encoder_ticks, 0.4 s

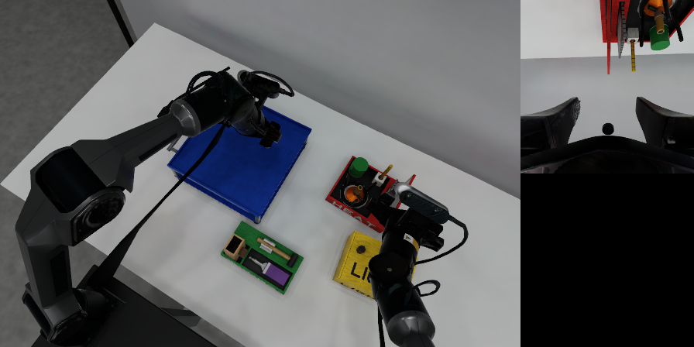R joints 22 116 -66 72 -26 -53, 502 -150 196, 86 -5 -51, 6 100 0, 70. L joints -14 123 -102 8 55 -17, 492 209 185, 34 2 -94, -1 100 1, 69. Camera 167 1 835, 34 20 -92, 52 -86 0
2293,3368,1295,2872,1749,1441,70,1883,3443,892,2135,2677,1853,69

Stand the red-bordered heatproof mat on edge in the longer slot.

done
